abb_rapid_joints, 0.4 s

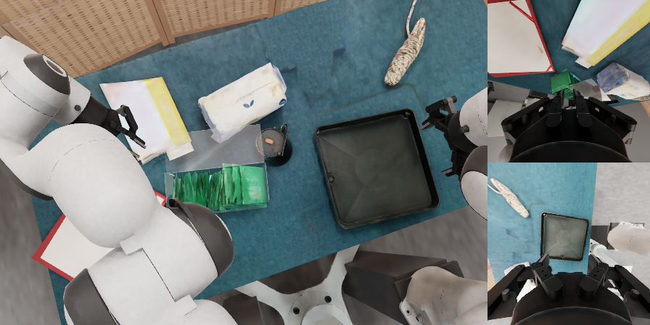R joints 0 -40 0 -154 1 112 44, 325 -247 309, -2 1 -100, -100 0 2, 85. L joints -1 46 24 -75 -29 76 -57, 562 325 158, -52 -43 -73, 62 -78 2, 20. Camera 284 155 1022, 19 -6 -98, -32 -95 0
T_ROB_R: MoveAbsJ [-0.5,-40.4,0.1,-153.6,1.0,111.9,44.1], vmax, fine, tool0;
T_ROB_R: g_MoveTo 84.9;
T_ROB_L: MoveAbsJ [-0.9,46.0,23.8,-75.2,-29.4,75.7,-57.0], vmax, fine, tool0;
T_ROB_L: g_MoveTo 19.8;

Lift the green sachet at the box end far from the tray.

T_ROB_L: MoveAbsJ [-16.8,16.4,25.8,-117.7,-12.2,112.3,-37.8], vmax, fine, tool0;
T_ROB_L: g_MoveTo 5.6;
